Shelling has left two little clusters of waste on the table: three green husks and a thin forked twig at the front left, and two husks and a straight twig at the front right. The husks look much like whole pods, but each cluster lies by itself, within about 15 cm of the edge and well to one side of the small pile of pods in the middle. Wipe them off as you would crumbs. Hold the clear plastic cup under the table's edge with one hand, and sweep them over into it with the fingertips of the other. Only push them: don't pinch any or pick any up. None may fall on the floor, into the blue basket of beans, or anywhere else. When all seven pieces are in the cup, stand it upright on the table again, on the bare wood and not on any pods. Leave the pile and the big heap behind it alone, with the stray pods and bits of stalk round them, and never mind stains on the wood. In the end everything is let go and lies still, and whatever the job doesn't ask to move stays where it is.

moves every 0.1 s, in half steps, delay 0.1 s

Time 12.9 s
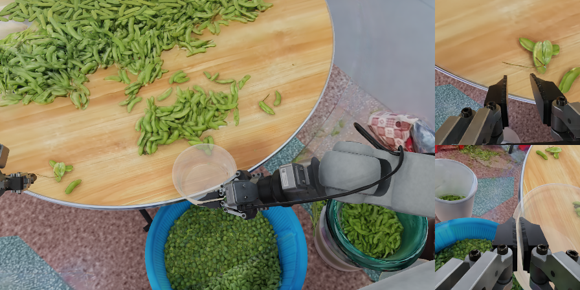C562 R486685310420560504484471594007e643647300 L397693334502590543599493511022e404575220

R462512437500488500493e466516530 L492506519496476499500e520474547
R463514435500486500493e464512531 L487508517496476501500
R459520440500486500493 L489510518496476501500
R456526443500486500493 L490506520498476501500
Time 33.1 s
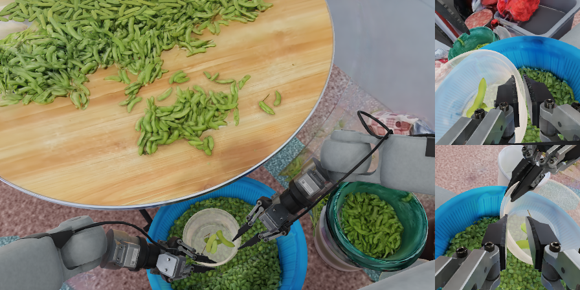C562 R509710296432564464440480577021e646630303 L505718288579562500483521404008e399613243

R530462553497528489500 L561502526502494501492
R526464555499526489500 L566502530500492500492
R524472559497526489500 L568502530501492498492
R522474561496526491500 L566504530502492499492
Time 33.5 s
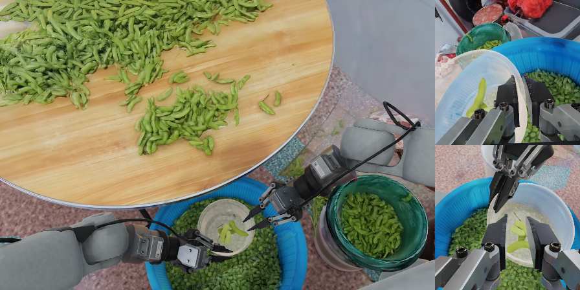C562 R515703308432569476455487588021e652626297 L517719295578562505489522403008e402615250

R523476563498526491500e515494477 L567502528502492499492
R525476566499526489500 L569502528501492498493e530512555
R525478564497528489500 L568502530501494498493e535508560
R525480564495530488500 L564506531500494500493
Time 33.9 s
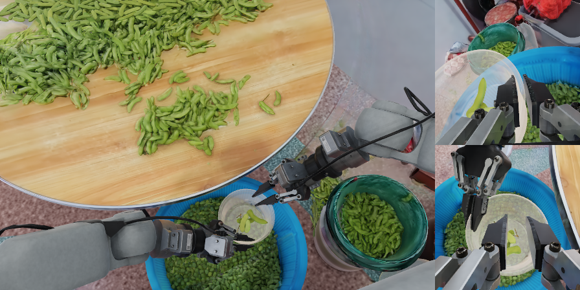C562 R520699321434574487472492596021e654624294 L530719302578561511495524403008e407618260

R524480567497532489500 L560506536502492501493
R522482567498532487500 L563502535502492499493
R524484567498530487500 L564502537501492498493e544510555
R522484569497528489500 L564502539501492498493e550504558
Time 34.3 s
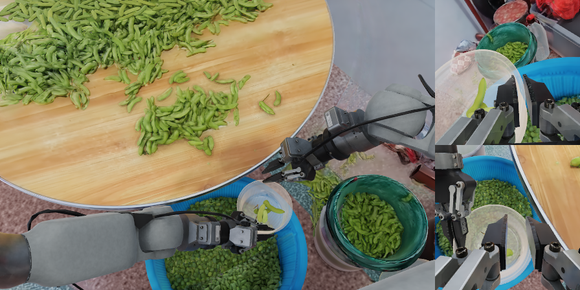C562 R525696335440580499494496600021e655622293 L543720310578561517502524403008e414621270

R522488569497528489500 L559504540502492501493
R522490569497528489500 L557506542500490500493
R522492569496526491500 L560504543501488498493
R524496569497526489500 L560502545501488498493e554510545
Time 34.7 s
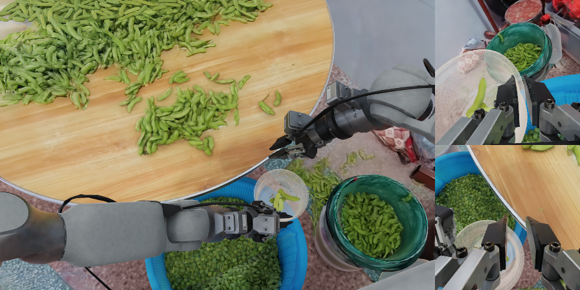C562 R530694351446584508515500599021e652615297 L555722320575561524510526404008e425623281

R529500571498526487500 L560502545498488499493e557504546
R531500574498526485500 L557502546500490500493
R533502574498526487500 L554502551500490500493
R531502572498524487500 L556502550499490498493
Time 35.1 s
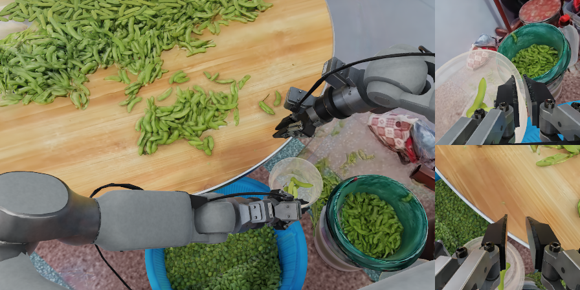C562 R534694363454588514531500595021e647603302 L565723328573562529516525405008e434625287

R529504571497524489500 L558500552501488498493
R527504572499524489500 L556502550501488498493
R529508573497524489500e452444528 L556500550499488498493e552520523
R527510570498524487500e447444530 L551500554499488498493e552518521
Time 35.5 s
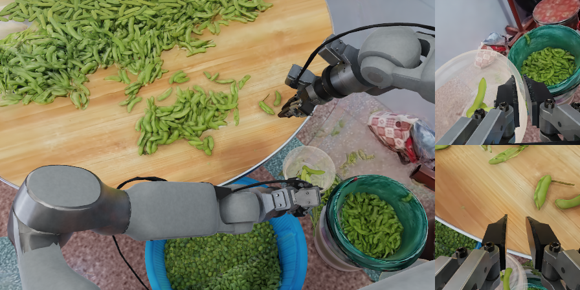C562 R540695378465591519548500588021e638591308 L576724339571561536525526407008e445630292

R529508571500524487500 L540500562500488500493
R527508564497524489500 L530500567498488499493
R518508539498514493500e456460516 L518498545499492498493
R513504514499504496500e469462506 L509498540499494498493
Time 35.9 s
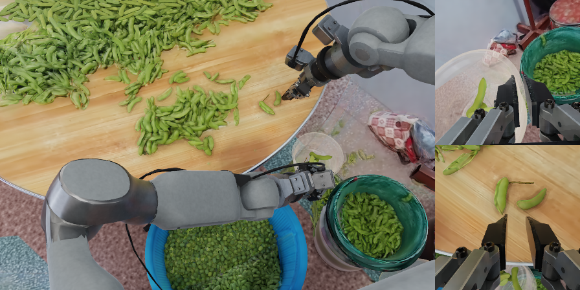C562 R543696388472593522558498581021e631584312 L581724349568561540530526408008e452632295

R510502501 L505500539498494499493
R506502502 L506496545499494498493
R504504501e477470500 L504496528
R502504499e469460499 L502498523499496498493
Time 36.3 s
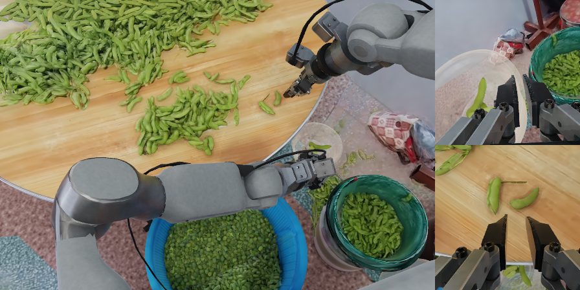C562 R543696388472593522559499581021e627580313 L581724357567561542533526409008e455633295

R508502500 L503498520
L505498518498496499493
Re467464499 L503498518
Re456452500 L505496512
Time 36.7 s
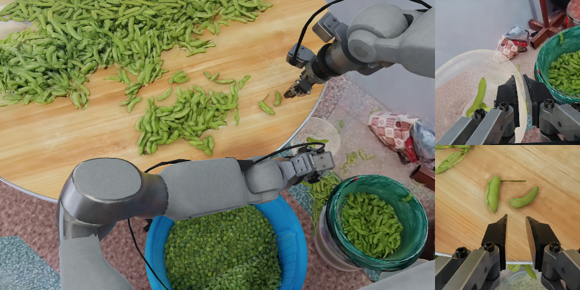C562 R543696388472594522559499581021e624576313 L581724360566561543535526410008e455634295

R507498504 L502498515499496498493
R506500502 L502498515
R502498501e463464498 L504500509
Re461464497 L503498505
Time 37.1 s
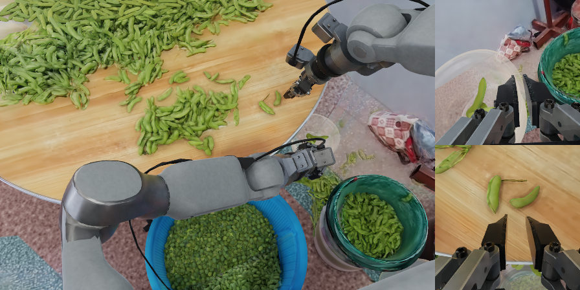C562 R544696388472594522559499581021e620571313 L581724363565561544536526411008e456636295

R503498503
hold
hold
hold
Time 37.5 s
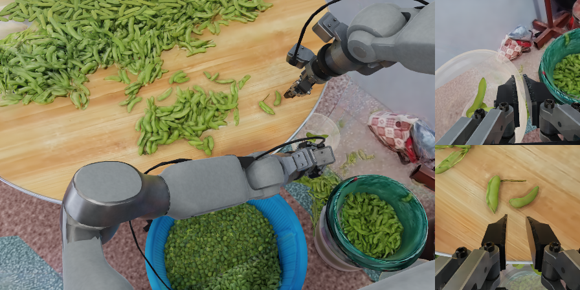C562 R544696388473594522559498581021e617569313 L582724363566561544536526410008e456636295

hold
hold
hold
hold
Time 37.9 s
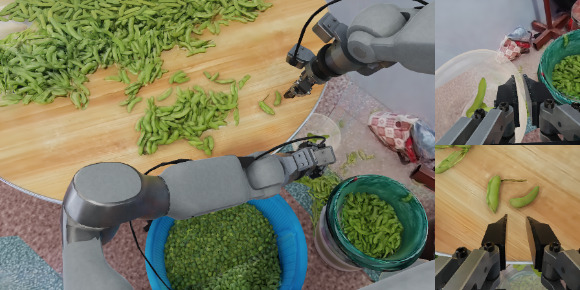C562 R544696388473594522559498581021e614568314 L582724363566561544536525410008e456637295

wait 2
R486510511499500498500
R472520523497502495500
R462528529494502492500
R461532534494502492500e408506538
R458530538494500492500e400508535
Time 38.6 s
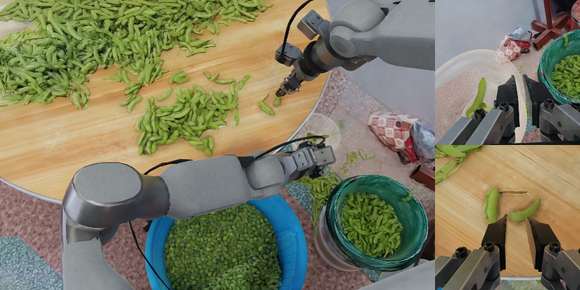C562 R537700393477595519560499580021e604570319 L582724363566561544536525410008e455637295

R468530539496500491500
R484520527498502493500
R482516520497502495500e442508512
R475514520497502497500e432506511
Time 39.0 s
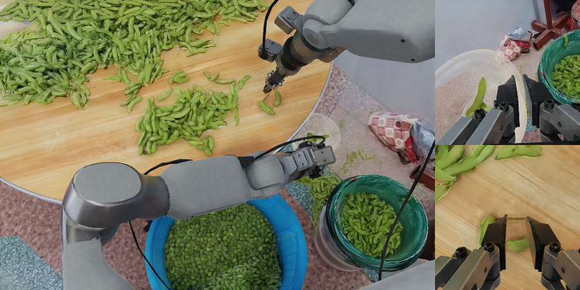C562 R532705398481597516560499580021e590572323 L582724363566561544536525410008e455637295

R481514522497500495500
R494512515
R498514508
R502518501e477504502
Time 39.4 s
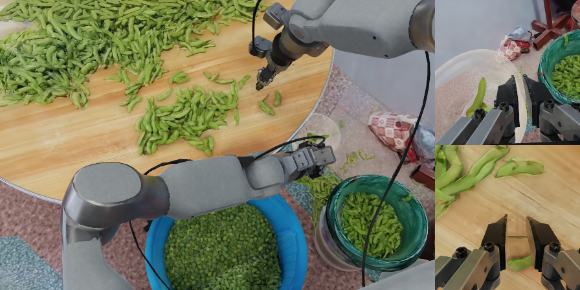C562 R529707401483597515560498580021e582573325 L582724363566561544536525410008e455637295

R501520498e475502501
R506514500
R506514500
R505514497
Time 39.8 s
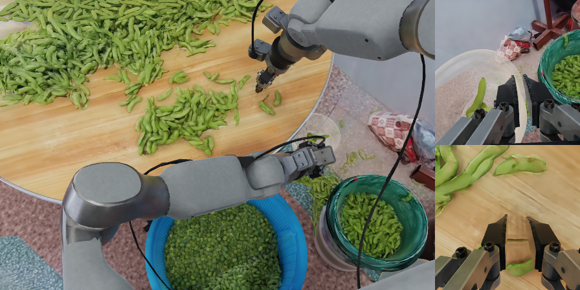C562 R529709401483597515560498580021e579574325 L582724363566561544536525410008e455637295

R507518498
R505514497
R505510497
R502504499e490498499
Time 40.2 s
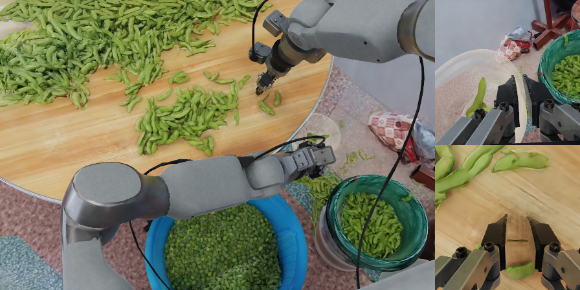C562 R529711401483597515560498580021e579575326 L582724363566561544536525410008e455637295

R502504499e490498499
R502502499
hold
hold
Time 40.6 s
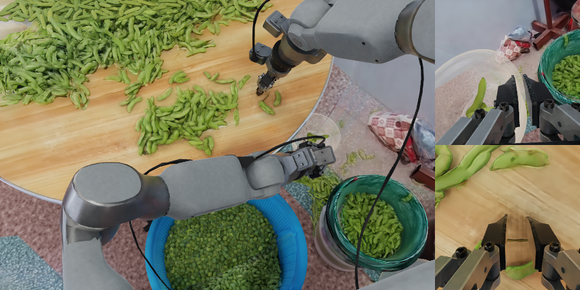C562 R530712401483597515560498580021e579574326 L582724363566561544536525410008e455637295

R500504500
R500506500
R500506500
R501504498
R501504498
R501504498
R501504498
R501504498
R501504498
R501504498
R502504499
R502504499
R502504499
R502504499
R503504497
R517500490
R534498485
R550498477
R555498474
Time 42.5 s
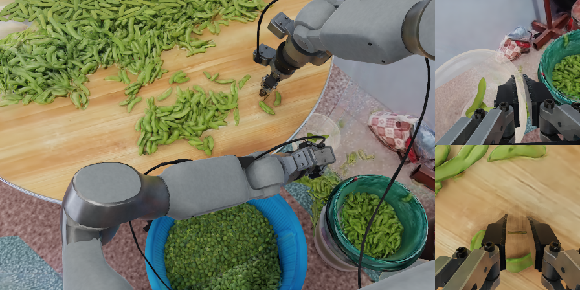C562 R534712399482597515560498580021e581573325 L582724363566561544536525410008e455637295

R556498471499498498500
R555500470
R551498467
R552498465
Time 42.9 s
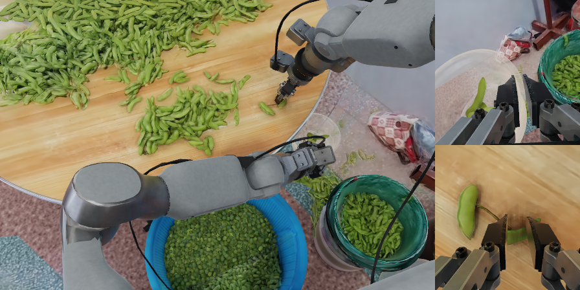C562 R544712393483597515559498581021e588569322 L582724363566561544536525410008e455637295

R552500463
R550500463
R550500463
R551500461
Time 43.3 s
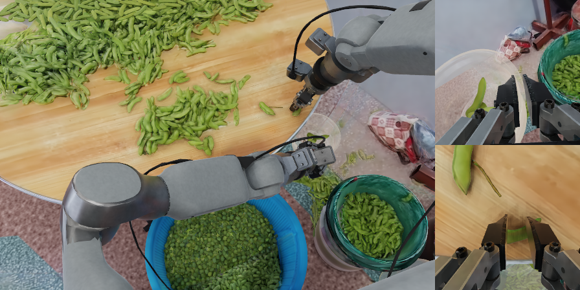C562 R553712387483597515559498581021e596566319 L582724363566561544536525410008e455637295

R548500464e558492479
R546500465e564498479
R528486475
R516474482
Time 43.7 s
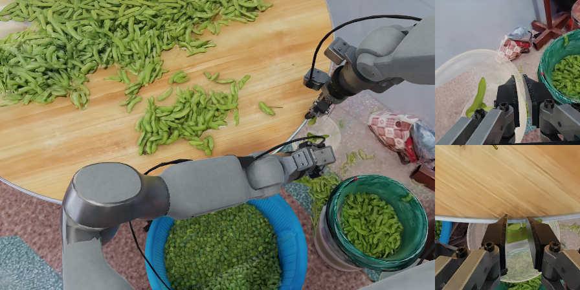C562 R562712380484598514559498580021e603564315 L582724363566561544536525410008e455637295

R491446508
R474426524
R468422530e496474478
R468426530e493476481
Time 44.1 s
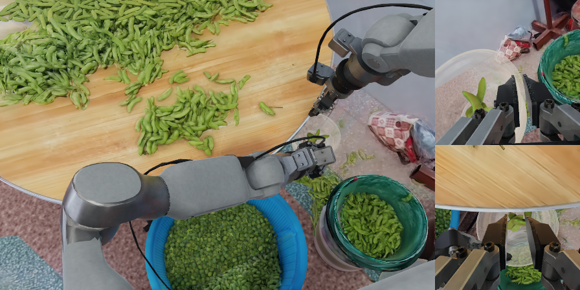C562 R559700382484598513559499580021e604559311 L582724363566561544536525410008e455637295

R479454521
R490476514
R496492505
R497492503
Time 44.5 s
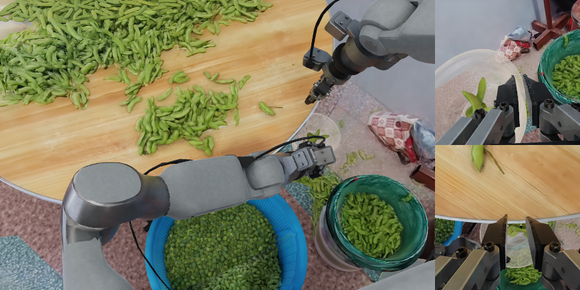C562 R558696384484598514559498581021e603558310 L582724363566561544536525410008e455637295

R497492503
R497492503
R497494503
R498496501
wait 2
